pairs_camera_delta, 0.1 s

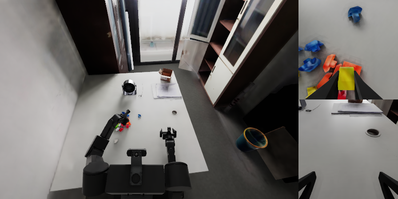R 168 280 1190, -1 -49 87, 100 -2 0, 99. L -212 204 1243, 36 25 90, 73 53 -43, 22. Camera 1158, 1 -63 -77

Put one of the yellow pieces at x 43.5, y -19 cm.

L: position x=+43 y=-10 z=+3 rotation rx=+1.3 ry=+0.9 rz=+0.0 grip=-5
